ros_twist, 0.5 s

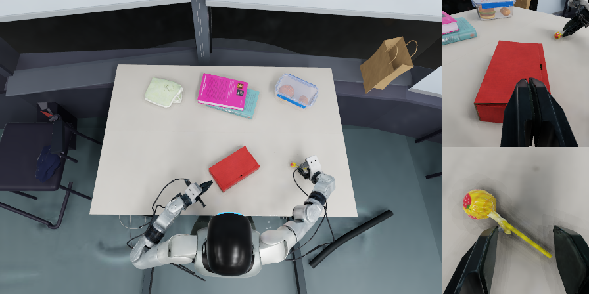R 339 -363 18, 60 24 -76, 36 -93 -1, 43. L 232 66 135, 61 -77 -19, -78 -62 1, 0. Camera 57 32 1079, 33 -1 -94, 2 -100 1

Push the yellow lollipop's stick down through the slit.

right_twist: {linear: {x: 0.001, y: 0.000, z: 0.000}, angular: {x: 0.00, y: 0.00, z: 0.00}}
right_gripper: {position: 0.044}
left_twist: {linear: {x: 0.000, y: 0.000, z: 0.000}, angular: {x: 0.00, y: 0.00, z: 0.00}}
left_gripper: {position: 0.000}
